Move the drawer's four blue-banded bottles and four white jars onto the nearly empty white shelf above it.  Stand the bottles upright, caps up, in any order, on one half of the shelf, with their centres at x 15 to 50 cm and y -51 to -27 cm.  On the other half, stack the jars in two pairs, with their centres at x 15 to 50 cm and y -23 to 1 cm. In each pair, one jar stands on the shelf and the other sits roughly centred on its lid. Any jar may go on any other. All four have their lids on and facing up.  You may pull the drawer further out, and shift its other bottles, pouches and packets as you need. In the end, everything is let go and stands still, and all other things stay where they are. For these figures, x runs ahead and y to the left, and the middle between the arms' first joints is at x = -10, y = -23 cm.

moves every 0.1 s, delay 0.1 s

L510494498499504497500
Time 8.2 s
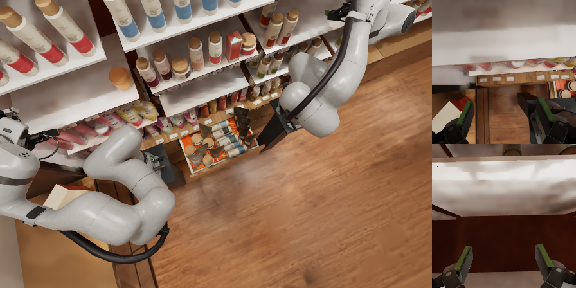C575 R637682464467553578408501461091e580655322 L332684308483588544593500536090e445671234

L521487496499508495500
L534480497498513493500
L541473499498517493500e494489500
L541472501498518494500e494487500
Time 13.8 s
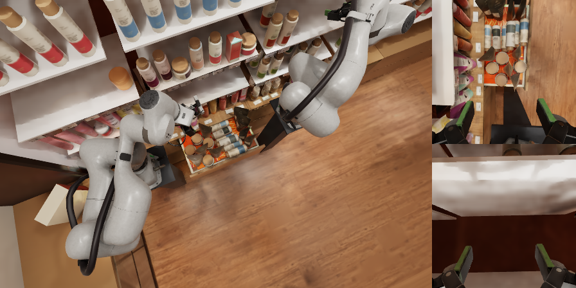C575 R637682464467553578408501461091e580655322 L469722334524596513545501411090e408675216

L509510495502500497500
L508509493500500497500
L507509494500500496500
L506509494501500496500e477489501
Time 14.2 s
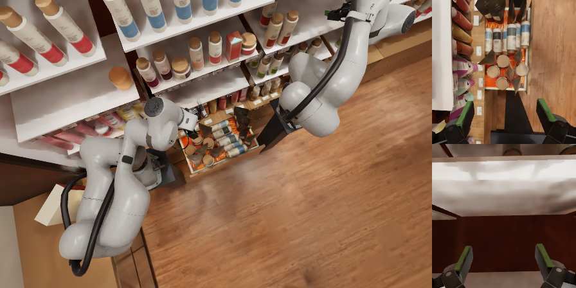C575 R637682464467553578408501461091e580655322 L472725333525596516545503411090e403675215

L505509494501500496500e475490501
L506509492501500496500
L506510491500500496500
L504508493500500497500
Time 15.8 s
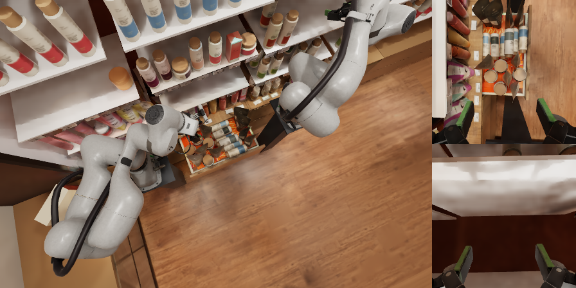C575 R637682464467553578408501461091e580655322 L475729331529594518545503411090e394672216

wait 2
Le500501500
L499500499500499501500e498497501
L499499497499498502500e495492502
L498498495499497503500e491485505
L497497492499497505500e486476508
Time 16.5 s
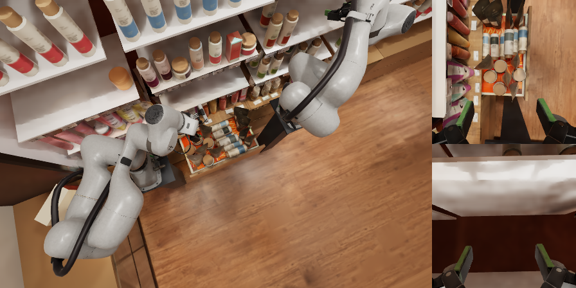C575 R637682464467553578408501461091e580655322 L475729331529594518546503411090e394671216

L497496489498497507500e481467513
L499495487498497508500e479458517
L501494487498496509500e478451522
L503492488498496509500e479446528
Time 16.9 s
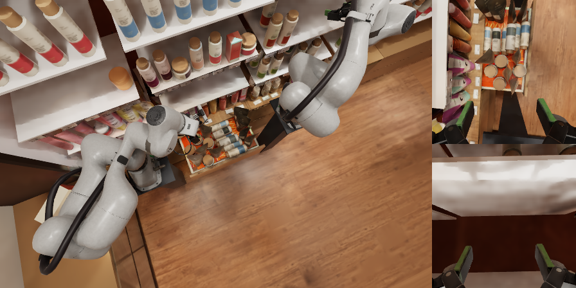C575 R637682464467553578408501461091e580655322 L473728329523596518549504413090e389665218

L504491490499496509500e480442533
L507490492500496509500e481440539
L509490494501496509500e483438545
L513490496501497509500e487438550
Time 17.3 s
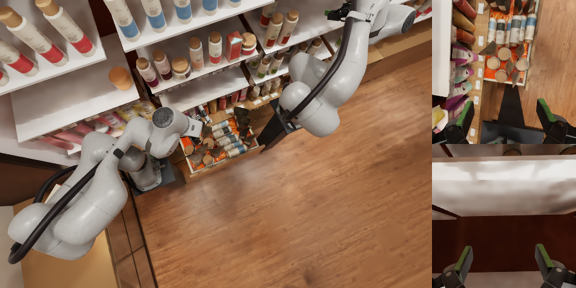C575 R637682464467553578408501461091e580655322 L472725327514597520554509416090e382652226

L518490499502497508500e491438556
L523491502503498506500e496440561
L528492504504498505500e501442565
L533495504505499503500e506446569
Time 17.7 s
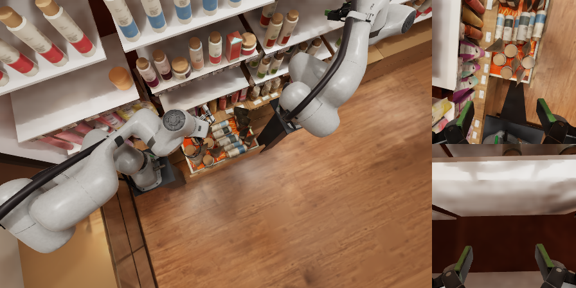C575 R637682464467553578408501461091e580655322 L475723328506597524557517419090e378636240

L538498504506500502500e513450571
L543502504506501501500e520455572
L547506503505502500500e527461572
L550511502505503498500e534466571
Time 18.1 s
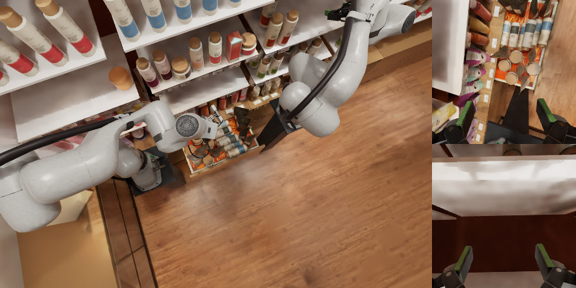C575 R637682464467553578408501461091e580655322 L483723330504595532557524421090e379623258

L553515500505503497500e540472569
L554521497504504496500e545478565
L554525493504505496500e550485561
L554530490503506496500e554491555
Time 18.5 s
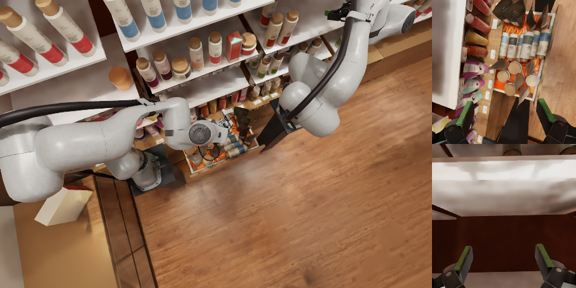C575 R637682464467553578408501461091e580655322 L494730330507593537556527421090e389615277

L552533487502506495500e556496550
L549537484502507495500e558501544
L545539482501507495500e558506538
L541541480501507496500e557510532
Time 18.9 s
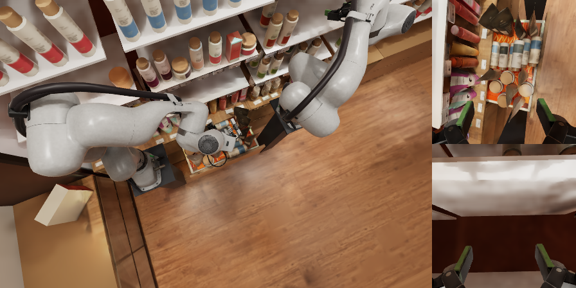C575 R637682464467553578408501461091e580655322 L505742325513592538552526418090e403613291

L537541479500507496500e555513525
L532541479500507497500e553515520
L528539479499507497500e549516516
L524537480499507497500e544517512
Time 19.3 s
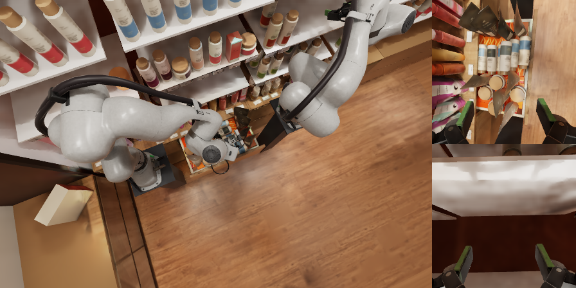C575 R637682464467553578408501461091e580655322 L511758318517592535546524415090e418617299

L521533482499507497500e540517508
L518529484500507497500e535516505
L517524487500506497500e529514503
L516518489500505497500e523512501
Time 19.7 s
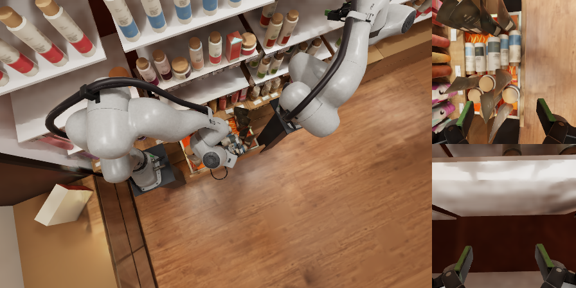C575 R637682464467553578408501461091e580655322 L511771311519593531541522411090e430621301

L516511493500504497500e517509500
L517503496501503497500e511506500
L518496500501502496500e505503500
L519492501502502496500
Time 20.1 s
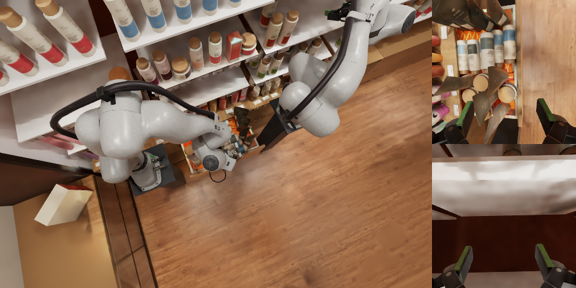C575 R637682464467553578408501461091e580655322 L510777308518594529538521410090e435624302

L519490502502502495500
L518489502502501496500
L517490502502501496500
L517490502502501496500
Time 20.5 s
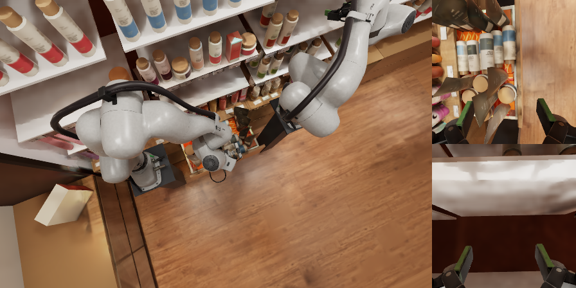C575 R637682464467553578408501461091e580655322 L511778308519594529538521410090e436625302

L515491501502501496500
L510494501
L504496501
L500498502
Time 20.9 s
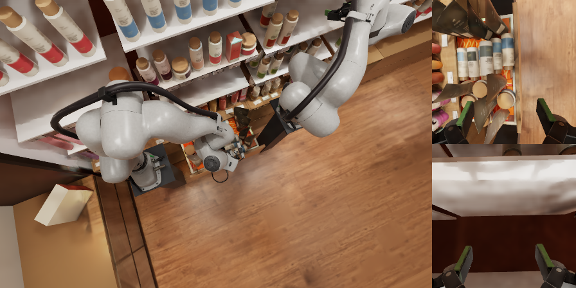C575 R637682464467553578408501461091e580655322 L515775308522593530538520410090e436625302

L498499502
L498500502
L498500501
hold
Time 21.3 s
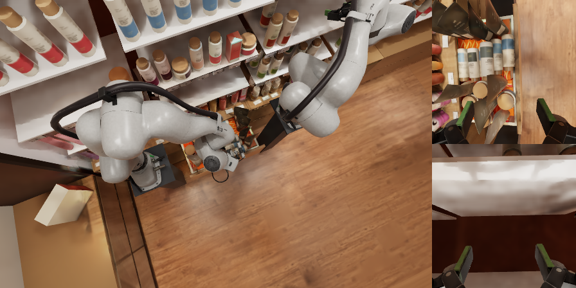C575 R637682464467553578408501461091e580655322 L516775309523593531538521410090e436625302

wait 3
L499511499499500502500
L499523499498499504500
L499538499497499506500
L502550498496498507500
L505558498495498508500
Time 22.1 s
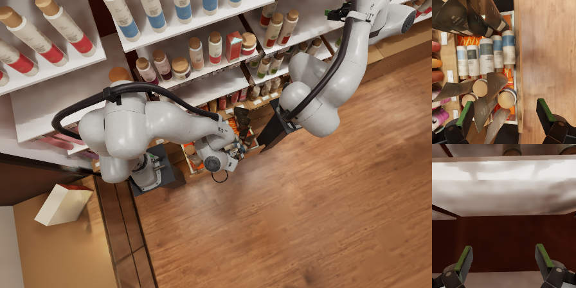C575 R637682464467553578408501461091e580655322 L514779309520593530537522410090e439627302

L507548498496498506500
L507548497495498506500
L507548497495498505500
L507550497495498506500
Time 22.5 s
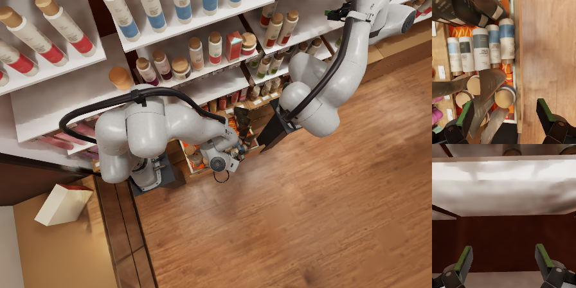C575 R637682464467553578408501461091e580655322 L514793309513595529537522410090e449635305

L506541497495498504500
L506544496495498505500
L505547496494498505500
L505551496494497505500
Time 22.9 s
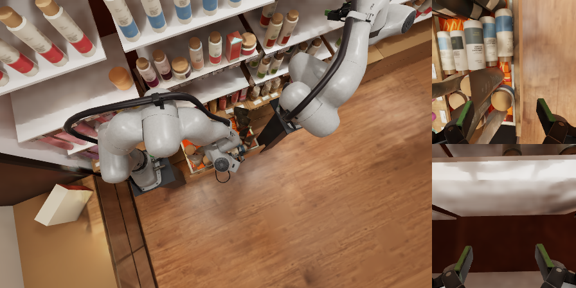C575 R637682464467553578408501461091e580655322 L514804309508596527537522410090e457644307

L505543496494498504500
L505545496494498504500
L505547495494499505500
L505551495493499505500
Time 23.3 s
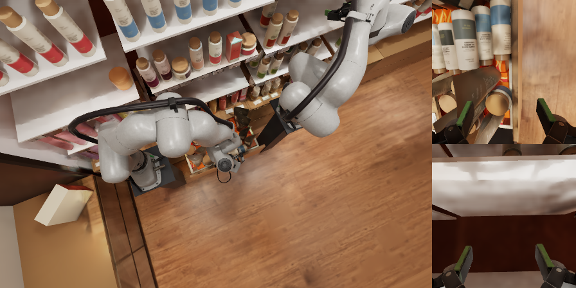C575 R637682464467553578408501461091e580655322 L514816308504597526538522410090e463653308

L504543496494499504500
L504546496493499504500
L504548495493499504500
L505551494493499504500
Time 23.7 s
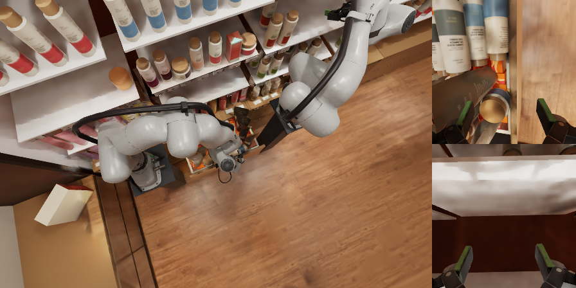C575 R637682464467553578408501461091e580655322 L513828308499597524538522410090e468663310

L505542494493499503500
L505545493493499503500
L506547493493498503500
L507551492492498503500
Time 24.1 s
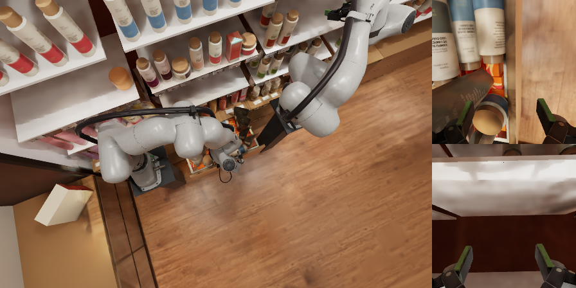C575 R637682464467553578408501461091e580655322 L513840309496597522537522410090e472674311

L506543492493498503500
L505542493494499502500
L505539493494499502500
L505535494495499501500
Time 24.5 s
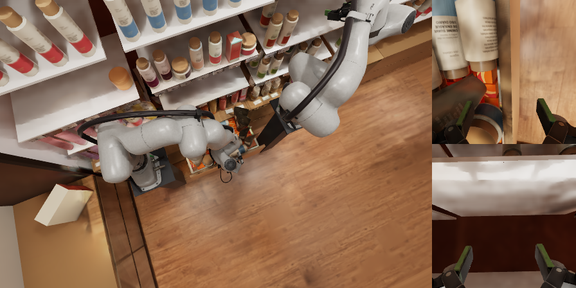C575 R637682464467553578408501461091e580655322 L514851309494598520537521409090e473685313

L505531493495498501500
L505527494495498501500
L504520494495498501500
L504517494495499501500
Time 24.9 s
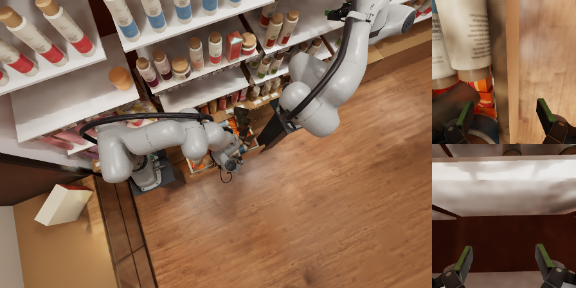C575 R637682464467553578408501461091e580655322 L514859309493598519537520409090e474693313

L503514493496499501500
L503514493496499501500
L502514493496498501500
L502515493496498501500
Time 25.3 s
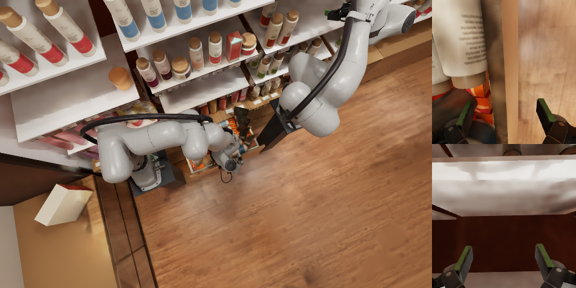C575 R637682464467553578408501461091e580655322 L515862309494598519537520409090e474697313

L501515494496498501500
L501513493496498501500
L501510493496499501500
L501507494496499501500
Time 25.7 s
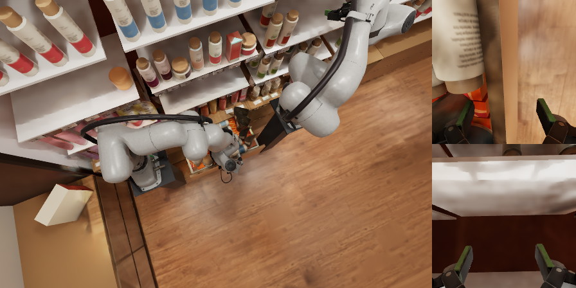C575 R637682464467553578408501461091e580655322 L515865309493598519537520409090e474699313

L502505494496499501500
L502504494496499501500
L501504493496498501500
L500504494496499501500
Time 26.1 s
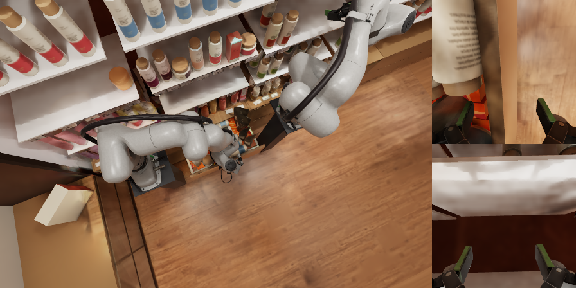C575 R637682464467553578408501461091e580655322 L515865308493598518537520409090e474700313

L500503496497499501500
L500502499
hold
hold
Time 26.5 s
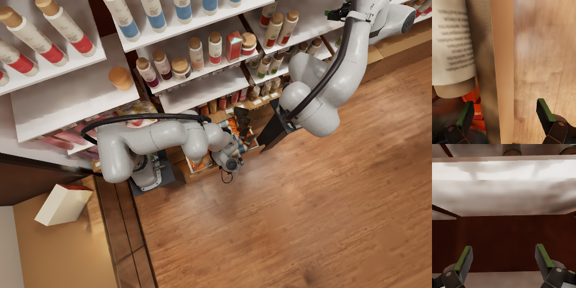C575 R637682464467553578408501461091e580655322 L515866307492599515538517409090e473701315

hold
hold
hold
hold
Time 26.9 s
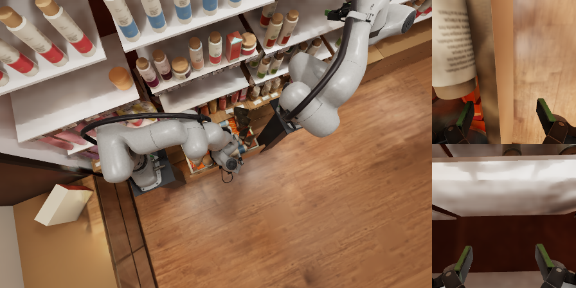C575 R637682464467553578408501461091e580655322 L515866307492599515538517409090e473701315

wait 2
L502499494
L505499488
L508499480
L511499474
L514500467
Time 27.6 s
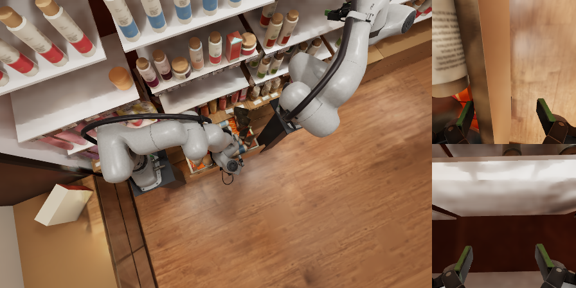C575 R637682464467553578408501461091e580655322 L516866304492599515537517409090e473701314

L517501461
L521501451
L524501445497499497500
L525500443496500496500
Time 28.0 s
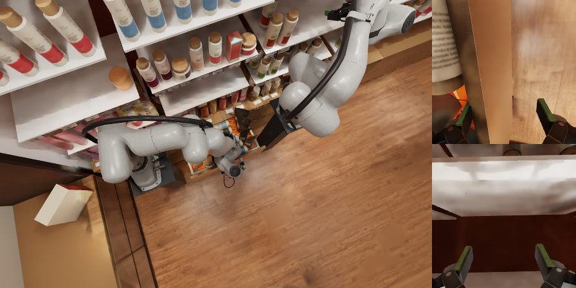C575 R637682464467553578408501461091e580655322 L518866300489597519537522410090e474702310

L524500445495500496500
L522500451495499496500
L518501460496499496500
L513501471497498497500
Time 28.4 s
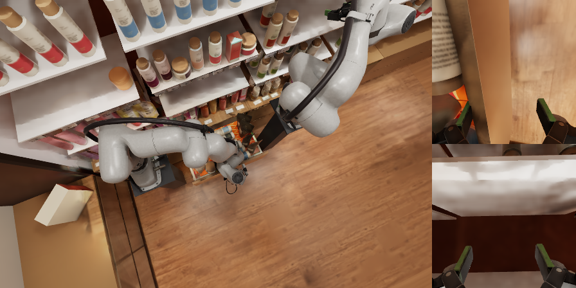C575 R637682464467553578408501461091e580655322 L522866289491598517536520409090e475704305

L509502481499498498500
L507503490
L506503493
L506503493
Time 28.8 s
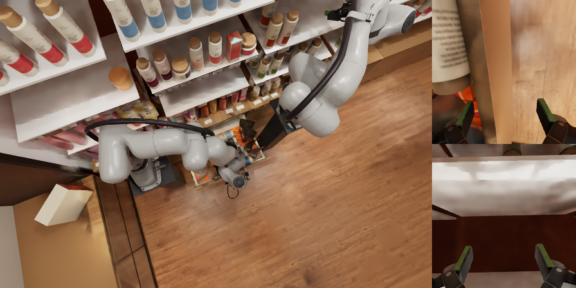C575 R637682464467553578408501461091e580655322 L525865282492598516536518408090e475705303

L505503493
L504503495
L503503497
L502503499
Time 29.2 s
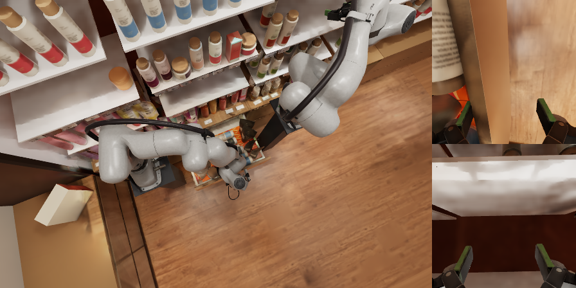C575 R637682464467553578408501461091e580655322 L526865280492598516536518408090e475705302

L502503500
L502503500
L501502500
hold
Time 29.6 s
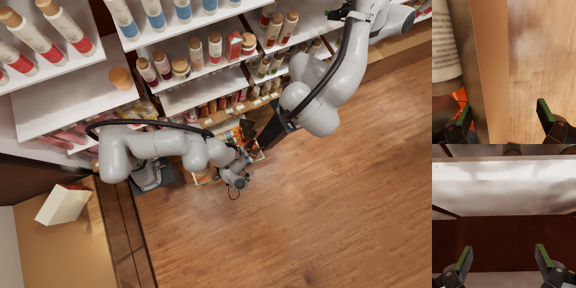C575 R637682464467553578408501461091e580655322 L526866280492598516538518409090e475706302

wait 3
L500491500
L500483501
L498473502500501499500
L497464503500502498500
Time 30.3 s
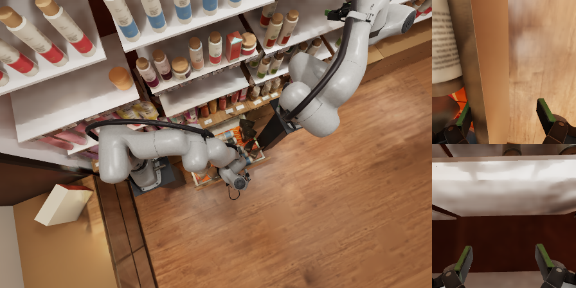C575 R637682464467553578408501461091e580655322 L526866280492598516538518409090e475706302

L492448503502506495500
L486435504504509493500
L477421506506514490500
L476434509506511493500
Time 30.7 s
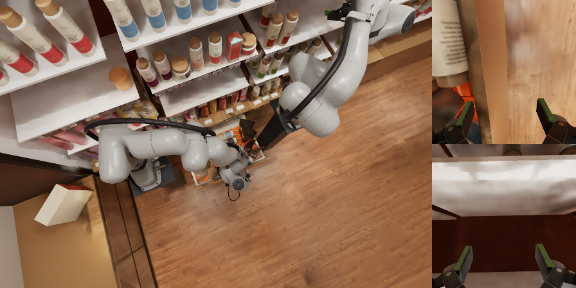C575 R637682464467553578408501461091e580655322 L528858279499599517535516408090e475697300

L470427511508513492500
L467423515508515493500
L464416518508517492500
L468432516506512496500
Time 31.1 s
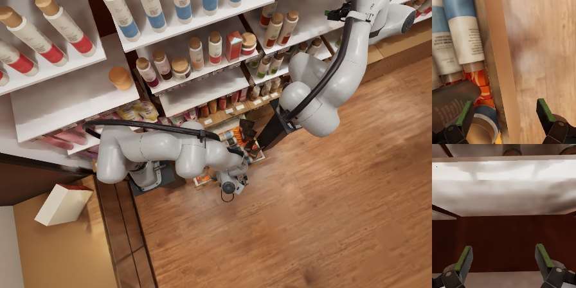C575 R637682464467553578408501461091e580655322 L524841280511597523523520405090e474679293

L467428521505511497500
L465427525505512498500
L462422532505512500477
L466437527503508501477
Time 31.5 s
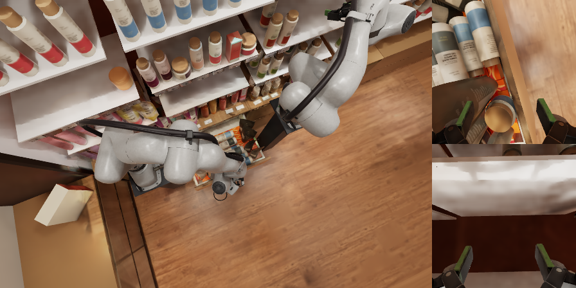C575 R637682464467553578408501461091e580655322 L519824283520594526512524404090e469662288

L465434528503508501477
L465432531503508503494
L462427537503508505500
L467441530502505505500
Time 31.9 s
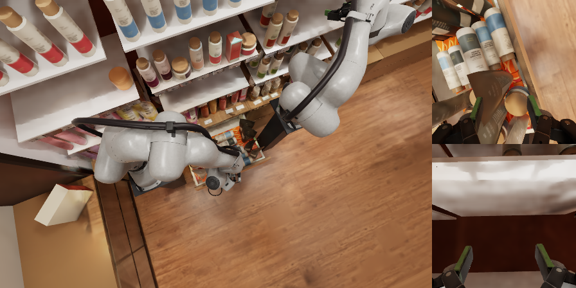C575 R637682464467553578408501461091e580655322 L514809290522593529506528404067e461647290

L466438534500503506500
L465437538499501508500
L464437546497499510500
L469450538497499508500
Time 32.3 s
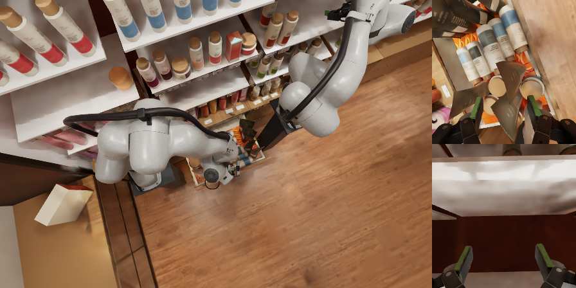C575 R637682464467553578408501461091e580655322 L510794299517594530502530405067e450635294

L469450542496498508500
L472462541492497508500
L475470543489497509500
L478477542488497507500
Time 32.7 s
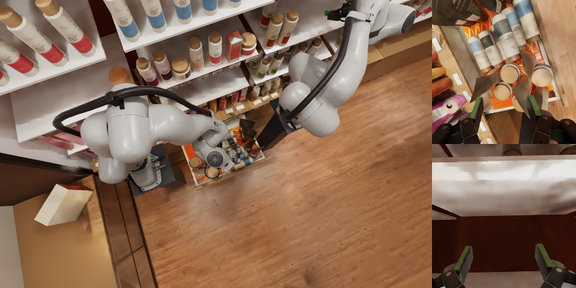C575 R637682464467553578408501461091e580655322 L506782312508597525504524403067e439626301

L483490544487496505500
L487501542486495503500
L490508539486495503500
L495520536487495501500
